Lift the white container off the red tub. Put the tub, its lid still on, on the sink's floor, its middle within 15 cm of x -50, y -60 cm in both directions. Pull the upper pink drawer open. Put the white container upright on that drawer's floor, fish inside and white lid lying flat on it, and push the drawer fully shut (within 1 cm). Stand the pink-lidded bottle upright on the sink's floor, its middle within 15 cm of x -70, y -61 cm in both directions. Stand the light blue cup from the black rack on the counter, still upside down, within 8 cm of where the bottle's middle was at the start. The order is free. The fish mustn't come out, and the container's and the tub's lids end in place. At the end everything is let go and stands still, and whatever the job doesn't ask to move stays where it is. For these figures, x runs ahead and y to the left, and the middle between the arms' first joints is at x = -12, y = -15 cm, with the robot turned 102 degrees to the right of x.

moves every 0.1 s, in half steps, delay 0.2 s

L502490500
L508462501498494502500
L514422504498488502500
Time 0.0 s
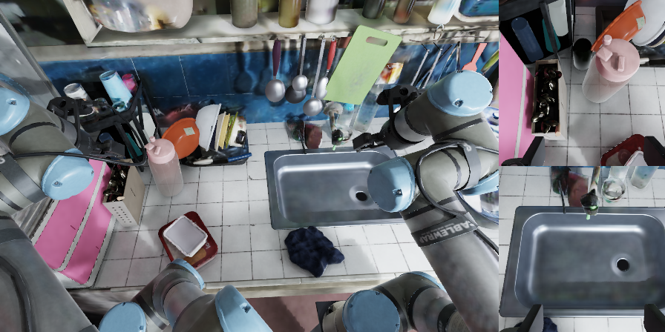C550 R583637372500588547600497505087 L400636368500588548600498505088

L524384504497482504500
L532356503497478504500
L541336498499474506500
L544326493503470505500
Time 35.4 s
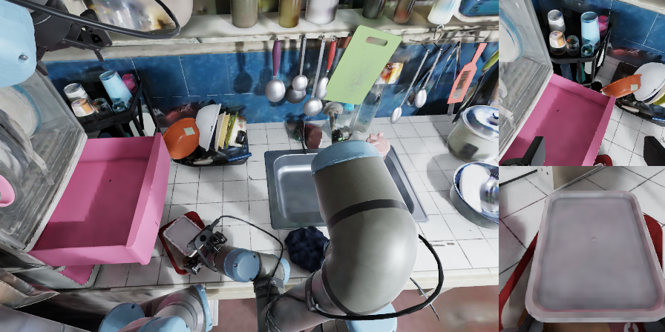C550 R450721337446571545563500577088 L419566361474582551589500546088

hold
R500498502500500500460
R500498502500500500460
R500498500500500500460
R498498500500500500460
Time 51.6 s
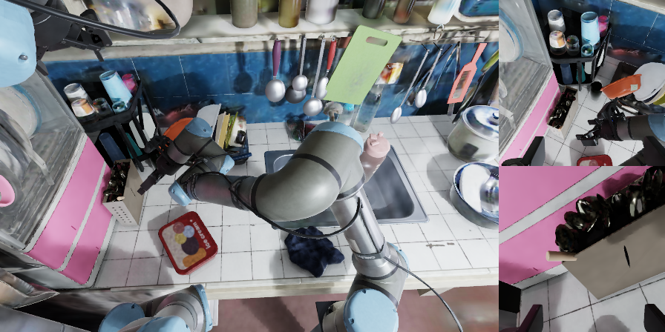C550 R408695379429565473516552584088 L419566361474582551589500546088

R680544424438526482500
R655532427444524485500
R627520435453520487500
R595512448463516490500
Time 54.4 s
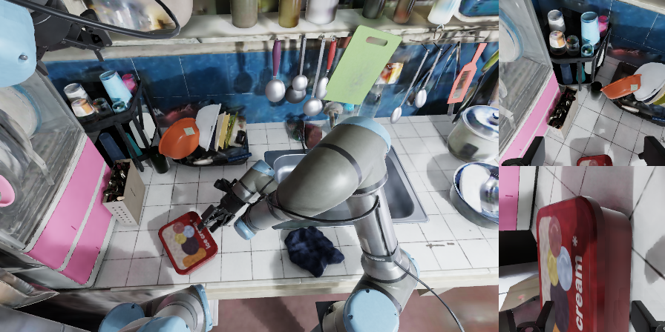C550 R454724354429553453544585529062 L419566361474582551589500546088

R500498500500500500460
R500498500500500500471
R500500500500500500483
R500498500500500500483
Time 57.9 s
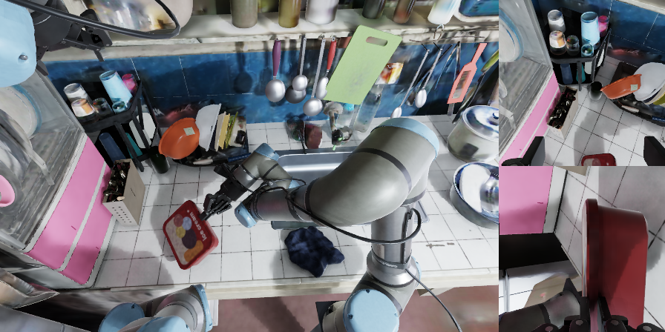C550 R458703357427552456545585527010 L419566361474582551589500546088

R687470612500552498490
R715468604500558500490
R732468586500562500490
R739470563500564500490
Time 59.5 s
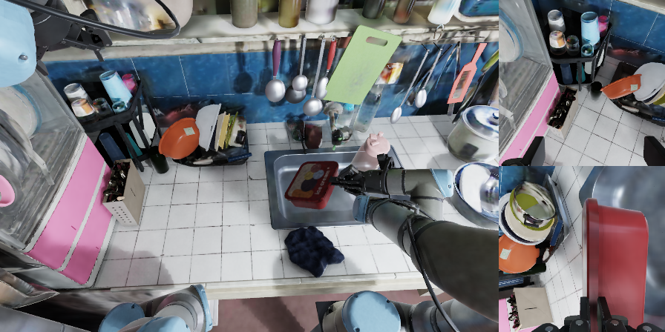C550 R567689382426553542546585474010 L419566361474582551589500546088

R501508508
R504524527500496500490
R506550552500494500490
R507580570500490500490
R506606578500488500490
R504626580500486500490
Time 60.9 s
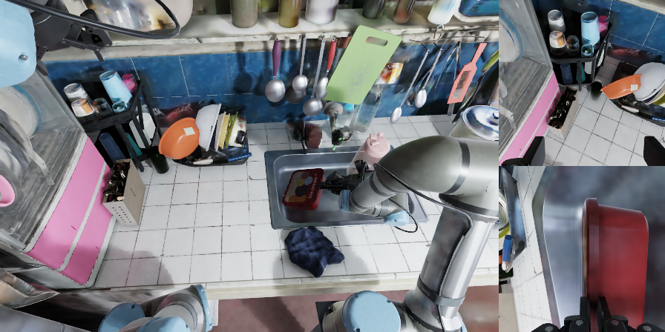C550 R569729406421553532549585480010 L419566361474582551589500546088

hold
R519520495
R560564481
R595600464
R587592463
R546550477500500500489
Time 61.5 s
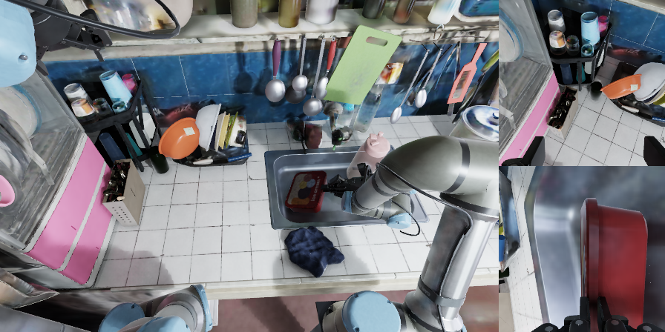C550 R575736404421553532549585481011 L419566361474582551589500546088

R513514494500500500489
R500502500500500500489
hold
hold
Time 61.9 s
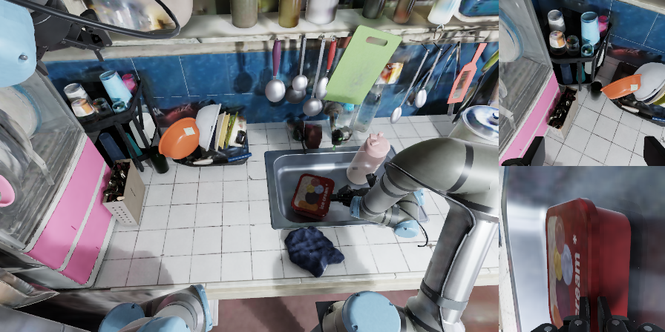C550 R583745400421553532549585481011 L419566361474582551589500546088

R500502500498500500540
R500502500498500500540
R500500500498500500540
R500498500500500500540
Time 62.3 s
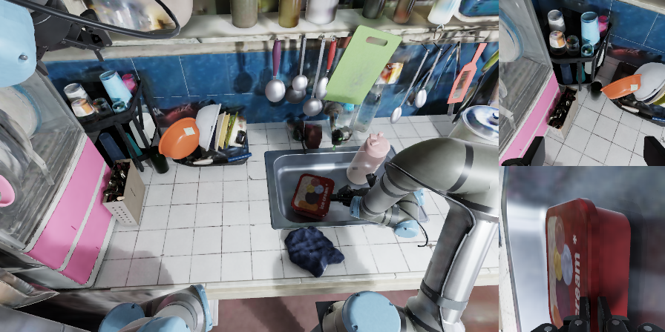C550 R583745400421553532549585480017 L419566361474582551589500546088

R500498500500500500530
R500500500500500500518
R500500500500500500505
hold
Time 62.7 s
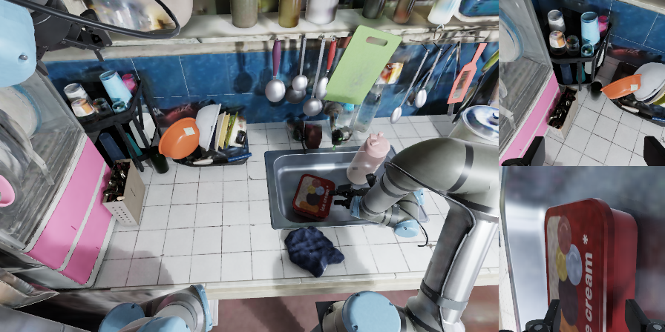C550 R583745400421553531549585480062 L419566361474582551589500546088

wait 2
R506490499
R518468499500502498500
R535434495499504494500
R550402488497508491500
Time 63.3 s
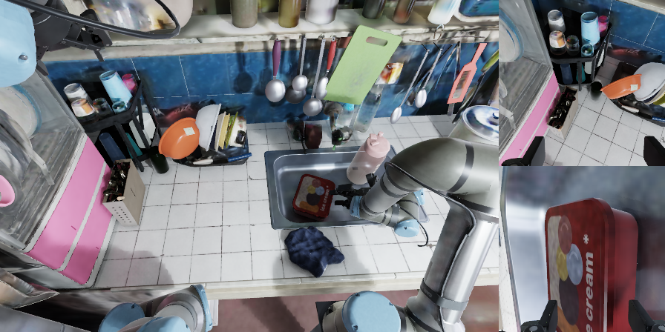C550 R583744400421553531549585480065 L419566361474582551589500546088

R559378471497508491500
R562364455497510491500
R556360438495510491500
R546364424495510491500
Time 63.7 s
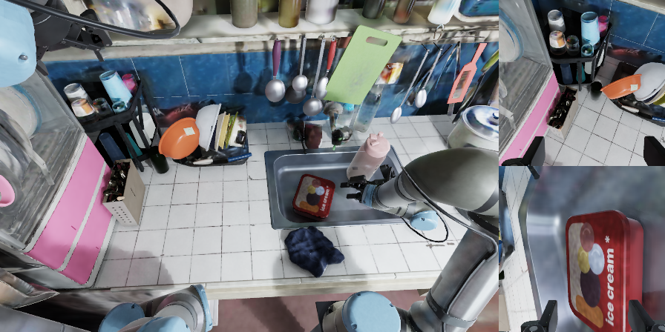C550 R592725397425557534552582477065 L419566361474582551589500546088

R535376416495508491500
R525398419497506491500
R515424431497506493500
R507454453
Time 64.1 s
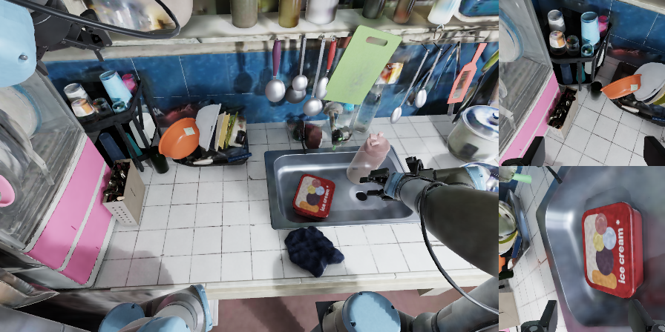C550 R600701384430562536555578471065 L419566361474582551589500546088

R503482478
R501498494
hold
hold
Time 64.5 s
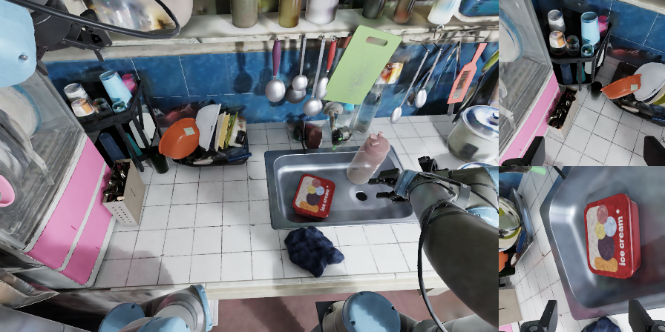C550 R601693376433564537556577470065 L419566361474582551589500546088

hold
L499500506
L491502521
L481506546504498503500
L469512570507498505500
L462520591509496507500
L453528610509496509500
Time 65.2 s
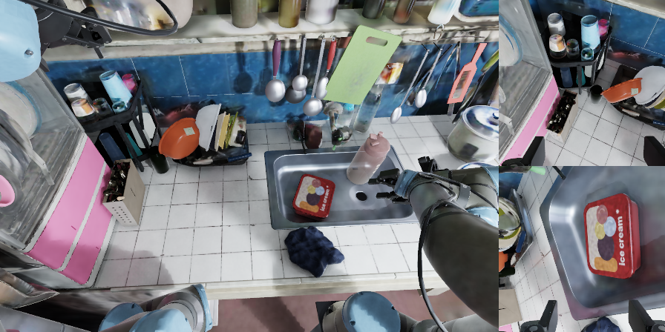C550 R601693376433564537556577469065 L417566366473581552589500546088

L449534624511494510500
L445544633513494510500
L445552637515492510500
L444562641515492510500
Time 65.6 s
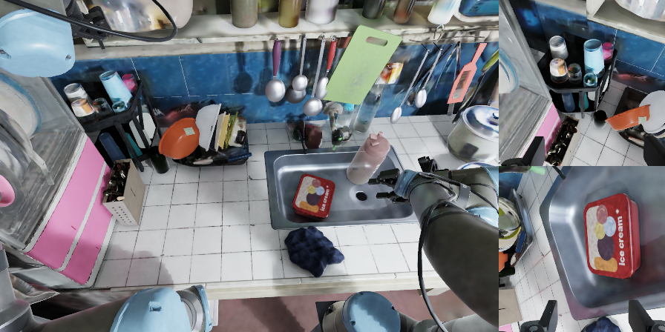C550 R601693376433564537556577469065 L408571387466575557587502549088

L446570639515492510500
L449576634517492511500
L452584626516490513500
L456590615519490511500
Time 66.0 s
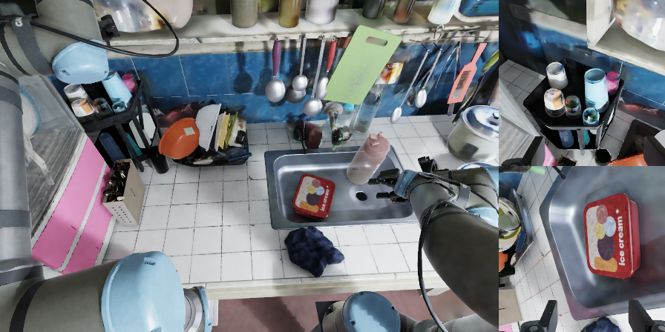C550 R601693376433564537556577469065 L399581409460568561585503553088

L460594603517490511500
L466596590517492509500
L470596576517492509500
L476594561517492509500
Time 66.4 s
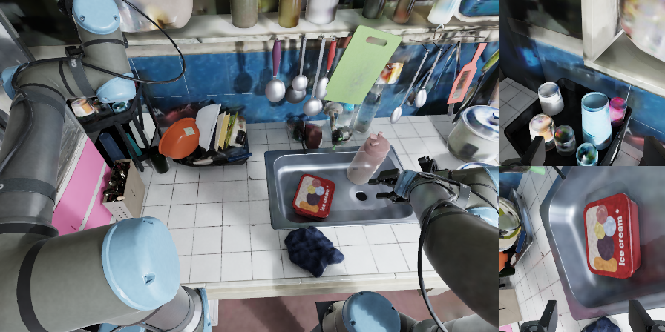C550 R602693376433564537556577469065 L390598433450556566581502559088

L480588550515492508500
L484582538513492506500
L488574528512492504500
L491564519512494504500
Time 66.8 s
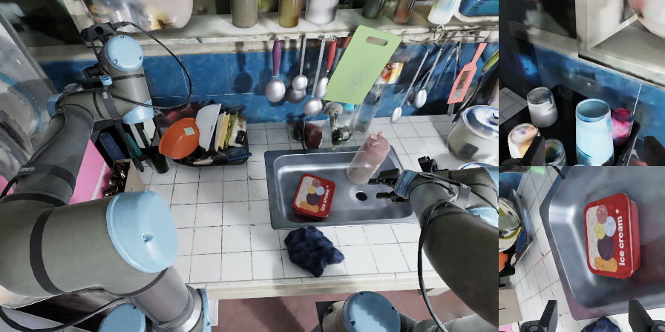C550 R602693376433564537556577469065 L385615444444546569578500563088

L494552513510496503500
L495540507506498503500
L499524504
L500512502
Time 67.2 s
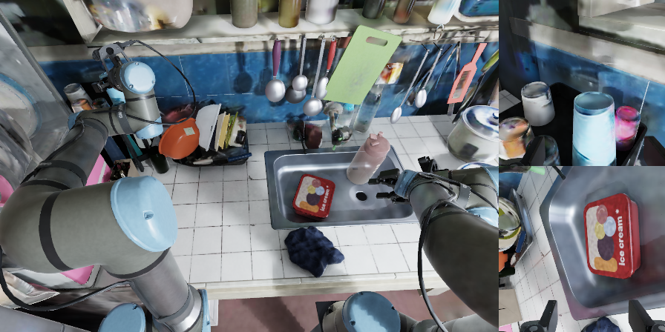C550 R602693376433564537556577469065 L383626448440540570575498566088

L502504502
hold
hold
hold
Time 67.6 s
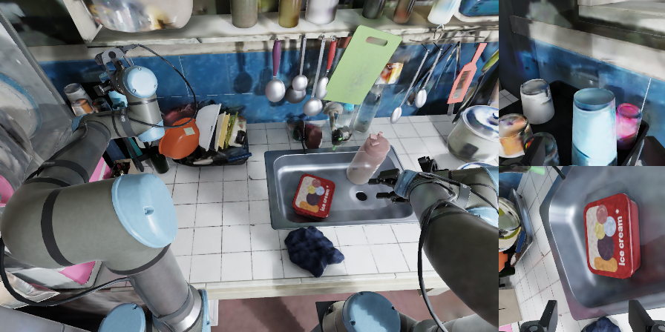C550 R602693376433564537556577469065 L383628448440539570575498566088

hold
L482512528502498500500
L438538586
L396566634
L401568620
L446540563
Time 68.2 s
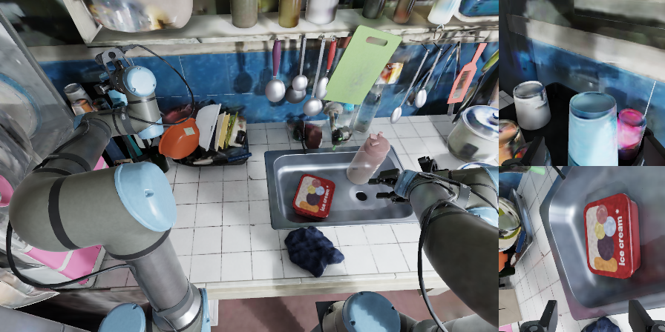C550 R602693376433564537556577469065 L377632457439539569574497567088

L485510516
hold
hold
hold
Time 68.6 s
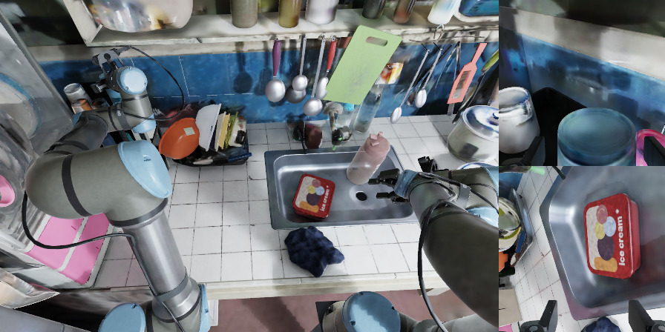C550 R602693376433564537556577469065 L367639469439539569574497567088

hold
L500498500500500498460
L500498500500500498460
L500498500500500498460
L498496498502500500460
L498498498502500500460
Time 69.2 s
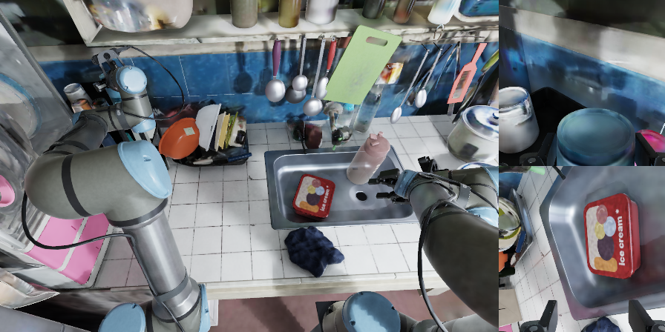C550 R602693376433564537556577469065 L368639469440539569574497567068

L500498498500500500460
L500490500498500500460
L500478500
L500466500
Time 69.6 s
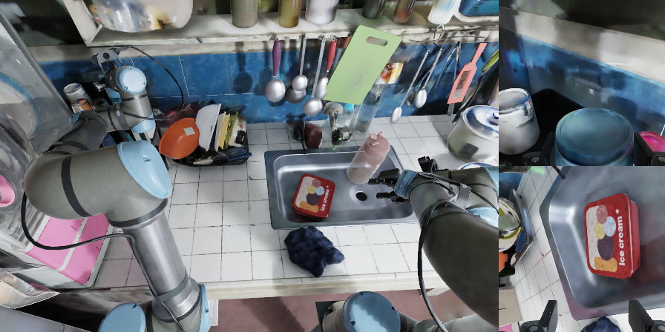C550 R602693376433564537556577469065 L367638469440539569574497567066

L500466500
L500464500
L500464500
L502466500
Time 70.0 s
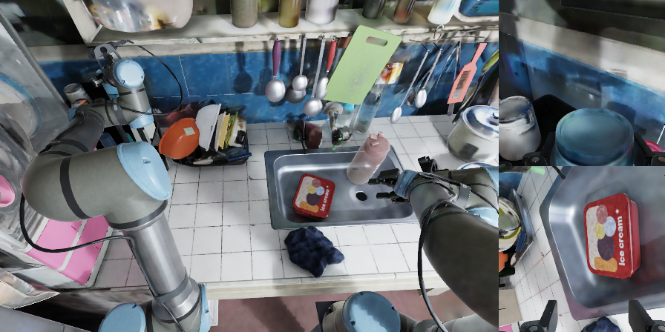C550 R602693376433564537556577469065 L367633469440539569574497567066

L500466500
L500472500
L500472500
L500470500
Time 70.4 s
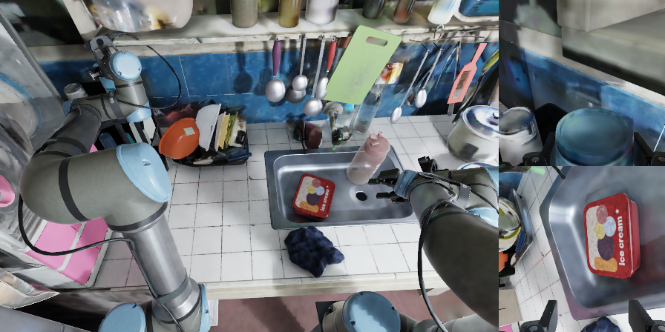C550 R602693376433564537556577469065 L367627469440539569574497567066

L502470500
L502482500
L500492500
hold
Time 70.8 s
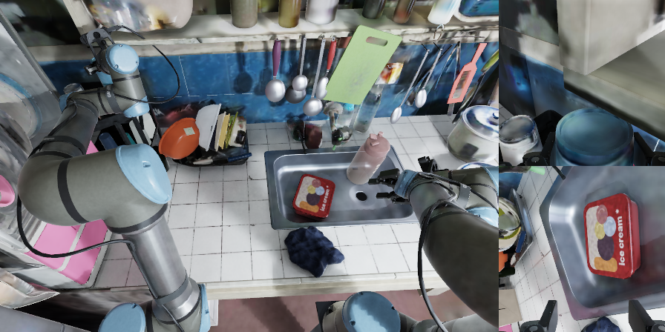C550 R602693376433564537556577469065 L367623469440539569574497567066

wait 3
L516496488
L555492458
L607490411500498498490
L644490364
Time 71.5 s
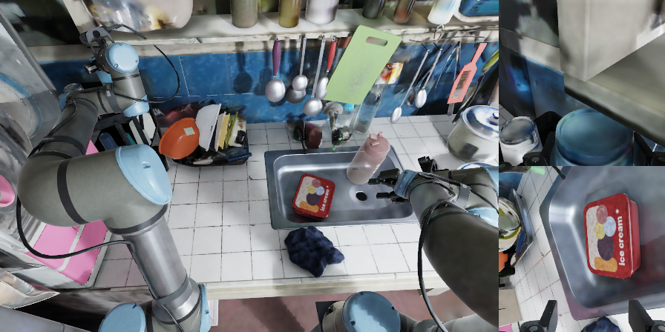C550 R602693376433564537556577469065 L369622467440539569574497567066

L660496326
L656506301
L637516296
L606524310500498500490
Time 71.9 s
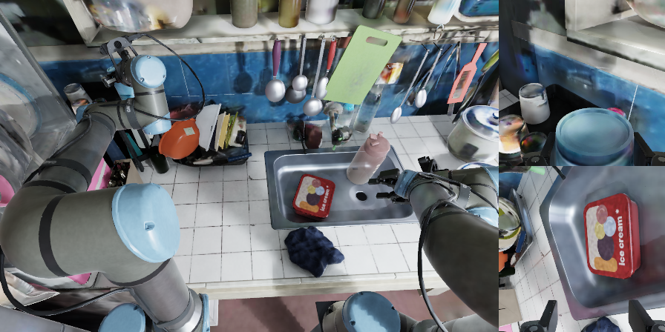C550 R602693376433564537556577469065 L394620442439539569574496567066

L574528345
L544522399
L519512456
L505506491
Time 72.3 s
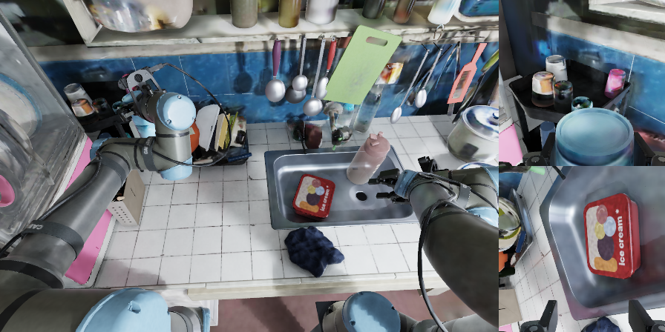C550 R602693376433564537556577469065 L413624410439539569573496568066

L500506500
L500504500
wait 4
L499510506
L499532518
L500562536
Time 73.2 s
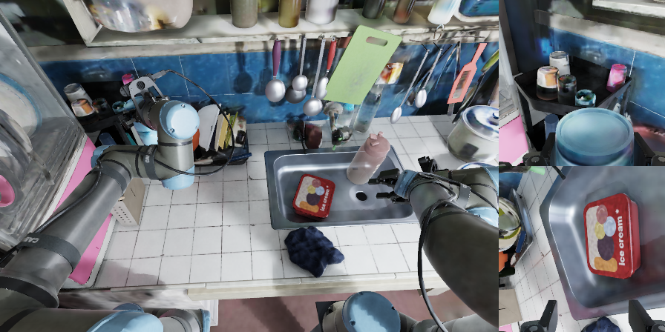C550 R602693376433564537556577469065 L414625406439539568573496568066

L500596551
L497624556
L495648556
L495664548
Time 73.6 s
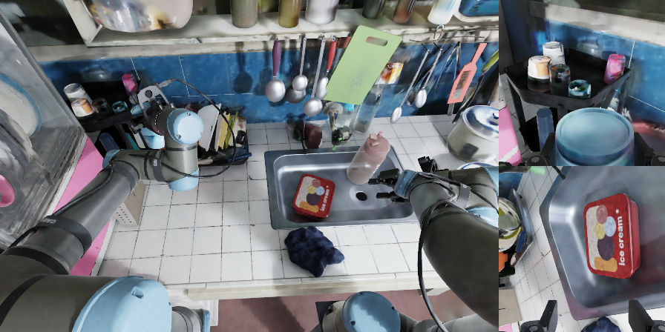C550 R602693376433564537556577469065 L414637413439539568573496568066

L494676538
L493680521
L493676505
L493664491
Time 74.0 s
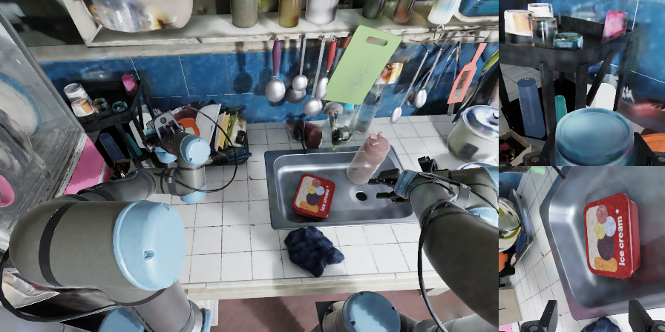C550 R602693376433564537556577469065 L413667421439539568573496568066

L493648479
L492628472
L495602469
L496576473
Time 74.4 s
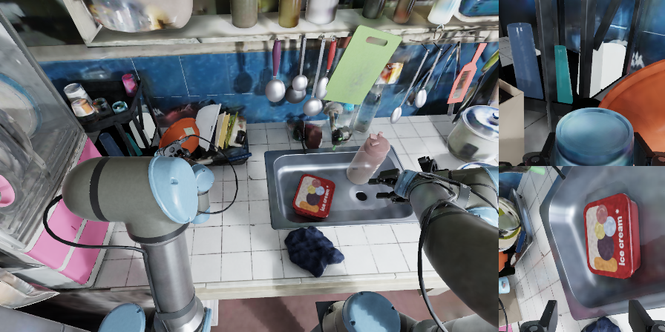C550 R602693376433564537556577469065 L412696419439539568573496568066

L498546484
L499520494
L498504500
hold
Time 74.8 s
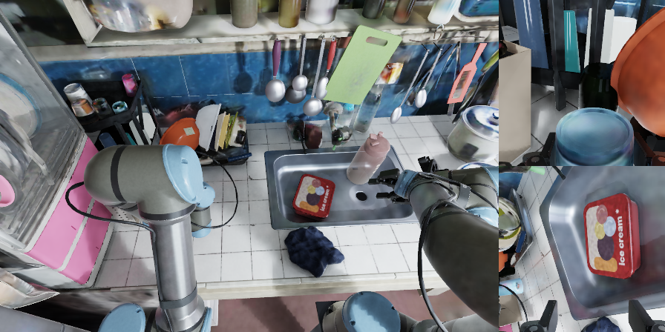C550 R602693376433564537556577469065 L411709415439539568573496568066

hold
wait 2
L500500500500500502522
L500498500500500502522
L500500500500500502522
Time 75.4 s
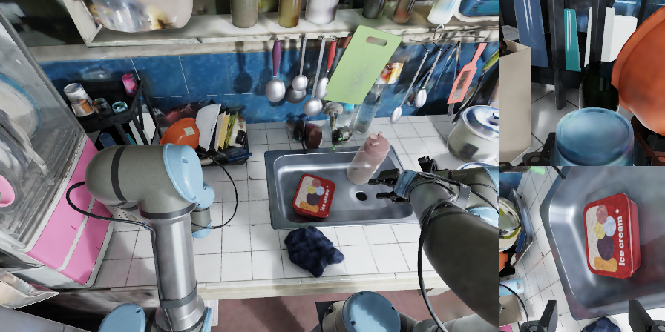C550 R602693376433564537556577469065 L411710415439540568573496568066

L502498500500500500514
L507488497
L509478491
L507476491
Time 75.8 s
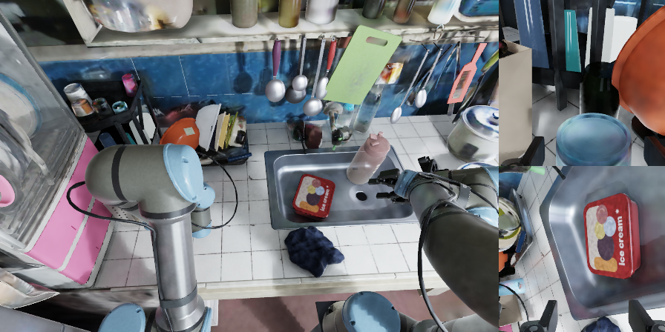C550 R602693376433564537556577469065 L411709415438539568573497568088

L508478489
L508476489
L510470487
L510470487
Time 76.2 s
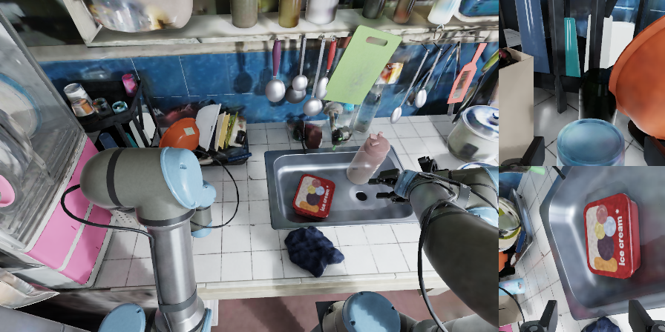C550 R602693376433564537556577469065 L413705414438539568573497568088

L510470487
L505480491
L505480491
L508478489
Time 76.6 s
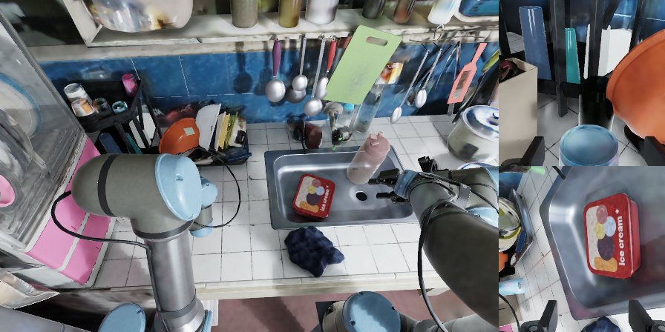C550 R602693376433564537556577469065 L415700412438539568573497568088

L510470487
L510470487
L510472487
L510472487
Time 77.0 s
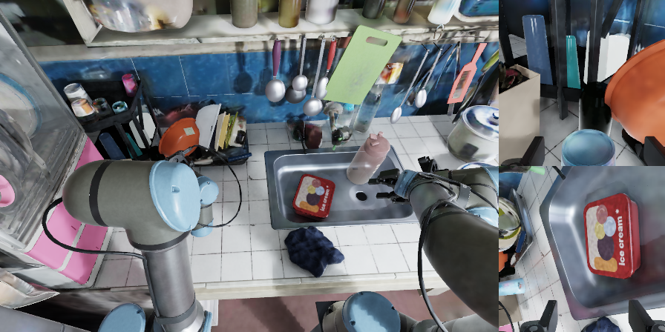C550 R602693376433564537556577469065 L416695410438539568573497568088

L510472487
L505480491
L503490494
hold
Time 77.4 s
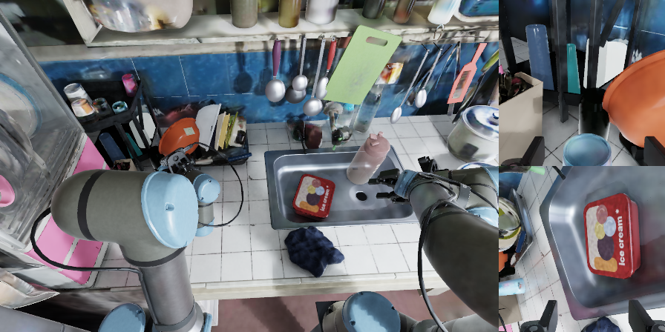C550 R602693376433564537556577469065 L418690408438539568573497568088

hold
hold
hold
hold
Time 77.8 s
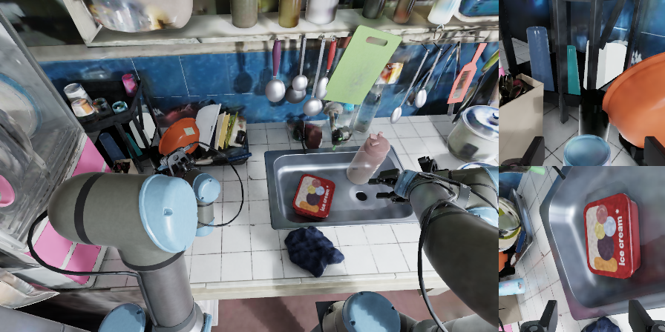C550 R602693376433564537556577469065 L418689408438539568573497568088

hold
hold
hold
hold
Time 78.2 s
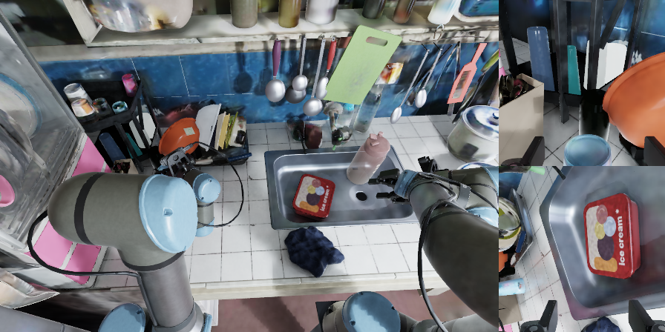C550 R602693376433564537556577469065 L418689408438539568573497568088

hold
hold
hold
hold
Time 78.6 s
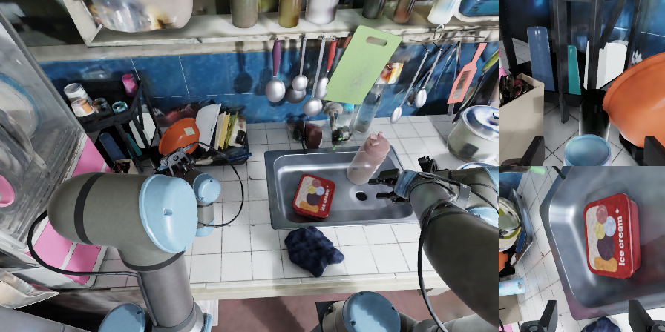C550 R602693376433564537556577469065 L418689408438539568573497568088

done
